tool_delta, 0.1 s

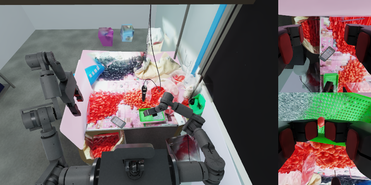R 120 1189 683, -13 91 39, -95 0 -31, 3. L -439 867 550, -3 100 0, -6 0 100, 106. Camera 1230, 1 78 62, 100 -1 0

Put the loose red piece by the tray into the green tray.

R500500500500500500497 L500500500500500500500
